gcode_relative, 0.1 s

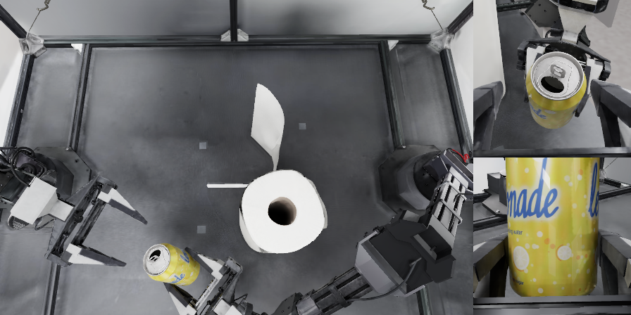R -186 110 135, 61 79 6, 79 -61 8, 64. L -140 177 239, -41 -88 -24, -91 41 6, 69. Camera -158 -6 799, 28 0 -96, 0 -100 0

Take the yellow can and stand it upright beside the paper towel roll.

T1 G91 G1 X-0.4 Y0.1 Z0.5 A0.0 B0.0 C0.0 S23.5
T2 G91 G1 X-0.1 Y0.0 Z-4.7 A-0.8 B0.3 C0.2 S69.5
